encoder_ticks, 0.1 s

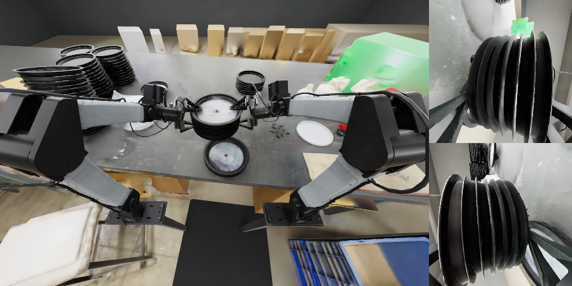R joints 10 96 62 -13 -60 43, 364 -91 189, 20 91 -37, -1 -38 -93, 95. L joints -11 93 55 -3 58 -51, 355 87 182, 24 -90 -35, 4 -35 93, 97. Camera -80 4 574, 60 0 -80, 1 -100 1
2156,3142,2757,1895,1368,2535,95,1923,3108,2676,2012,2704,1468,97

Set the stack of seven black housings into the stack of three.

2120,3038,2662,1839,1301,2477,56,1853,3001,2577,2075,2664,1393,57
